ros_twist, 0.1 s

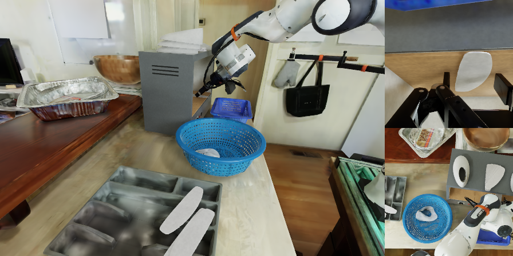R 767 -341 112, 71 1 -71, -2 100 0, 56. Camera 403 608 401, 35 -83 -44, -92 -40 4

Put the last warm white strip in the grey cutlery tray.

twist: {linear: {x: 0.000, y: 0.000, z: 0.000}, angular: {x: -0.01, y: -0.02, z: -0.02}}
gripper: {position: 0.030}
